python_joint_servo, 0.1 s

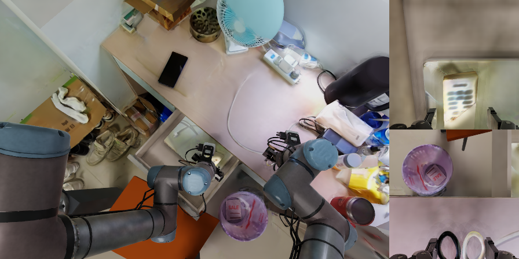R joints 77 -64 103 -129 -90 -5, 601 -308 46, 0 1 -100, 12 99 1, 61. L joints 31 -52 113 -163 -75 -50, 483 -108 -57, 33 -4 -94, 13 99 0, 66. Camera 384 -91 874, 19 13 -97, 55 -84 0
right.servo_j([1.340, -1.118, 1.806, -2.247, -1.565, -0.094])
right.gripper.move(0.061)
left.servo_j([0.535, -0.908, 1.972, -2.840, -1.304, -0.866])
left.gripper.move(0.066)

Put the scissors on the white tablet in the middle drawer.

right.gripper.move(0.021)
left.servo_j([0.535, -0.912, 1.971, -2.837, -1.304, -0.867])
left.gripper.move(0.065)
